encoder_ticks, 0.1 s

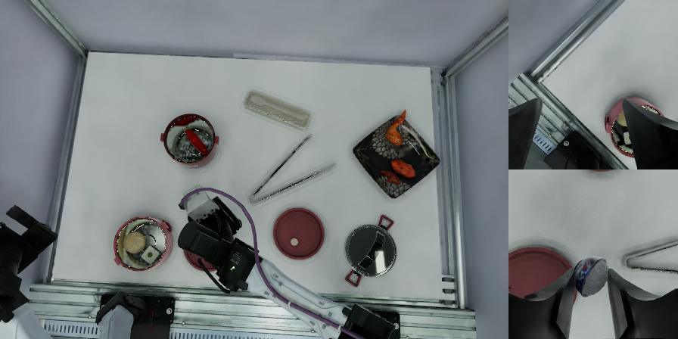R joints 64 111 87 -29 26 16, 264 94 133, 64 29 -71, 57 -80 19, 36. L joints 46 61 72 -62 0 0, 170 488 256, 44 46 -77, 72 -69 0, 89. Camera 197 -1 1009, 21 1 -98, 6 -100 0
2776,3311,3036,1715,2347,2225,36,2570,2741,2867,1342,2047,2047,89

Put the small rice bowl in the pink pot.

2815,3369,3155,1664,2369,2232,0,2570,2741,2867,1342,2047,2047,90
